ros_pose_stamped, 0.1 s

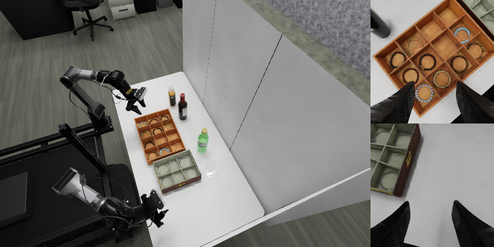R 213 -376 206, 58 16 -79, 26 -96 -1, 50. L 257 142 265, 30 -25 -92, -63 -78 0, 50. Camera 246 -579 1133, 20 52 -83, 93 -36 0
right_pose: {position: {x: 0.2133, y: -0.3763, z: 0.2059}, orientation: {x: -0.939, y: -0.124, z: -0.317, w: 0.046}}
right_gripper: {position: 0.0502}
left_pose: {position: {x: 0.2570, y: 0.1419, z: 0.2646}, orientation: {x: 0.924, y: -0.327, z: 0.186, w: 0.068}}
left_gripper: {position: 0.0495}

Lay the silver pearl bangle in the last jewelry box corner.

right_pose: {position: {x: 0.2132, y: -0.3765, z: 0.2058}, orientation: {x: -0.939, y: -0.124, z: -0.317, w: 0.045}}
right_gripper: {position: 0.0504}
left_pose: {position: {x: 0.2558, y: 0.1445, z: 0.2627}, orientation: {x: 0.925, y: -0.328, z: 0.183, w: 0.062}}
left_gripper: {position: 0.0493}
